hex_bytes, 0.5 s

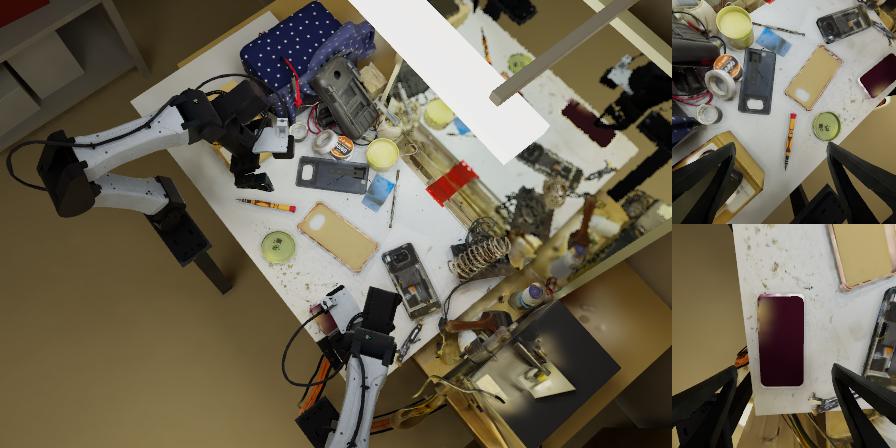R 33 1258 173, -20 94 27, 82 1 58, 97. L -131 1187 503, 47 87 -11, -4 -11 -99, 98. Camera 1338, 0 95 30, 100 0 0

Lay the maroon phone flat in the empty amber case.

7F78028078008008000007626DD5A69536485CC000
